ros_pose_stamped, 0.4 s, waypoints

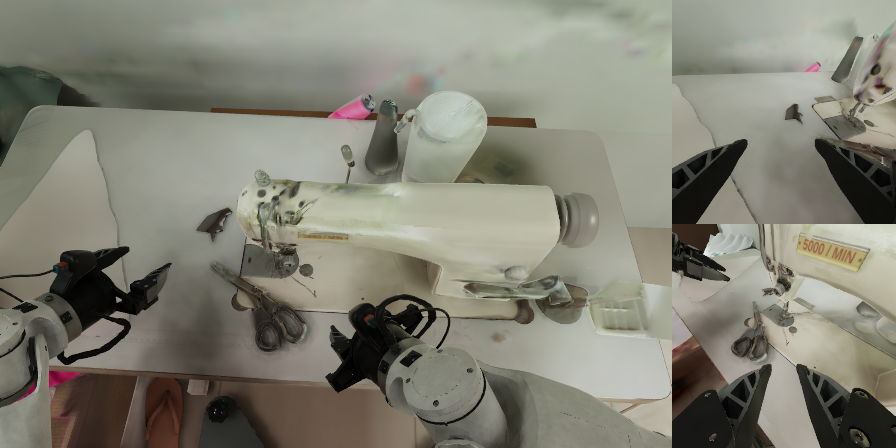R 320 -7 100, 56 46 -69, 67 -74 5, 32. L 425 324 66, 77 -37 -52, -37 -92 11, 82. Camera 101 0 777, 50 2 -87, 4 -100 0
right_pose: {position: {x: 0.3198, y: -0.0065, z: 0.0998}, orientation: {x: -0.853, y: -0.340, z: -0.377, w: 0.121}}
right_gripper: {position: 0.0324}
left_pose: {position: {x: 0.4249, y: 0.3244, z: 0.0665}, orientation: {x: 0.859, y: -0.141, z: 0.472, w: 0.139}}
left_gripper: {position: 0.0824}

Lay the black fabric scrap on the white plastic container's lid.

right_pose: {position: {x: 0.3199, y: -0.0066, z: 0.0998}, orientation: {x: -0.853, y: -0.340, z: -0.377, w: 0.120}}
right_gripper: {position: 0.0325}
left_pose: {position: {x: 0.5134, y: 0.2535, z: 0.0288}, orientation: {x: 0.881, y: -0.192, z: 0.423, w: 0.091}}
